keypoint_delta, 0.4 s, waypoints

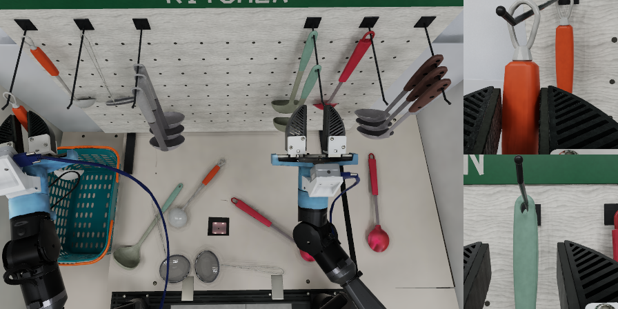R 165 518 264, -1 -45 89, 100 0 2, 37. L -384 517 241, -27 -2 96, 96 8 27, 20. Camera 1021, 1 95 32, 100 -1 0

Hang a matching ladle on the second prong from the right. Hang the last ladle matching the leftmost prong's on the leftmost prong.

R500500497496501500505502500 L500498500481498494520501504
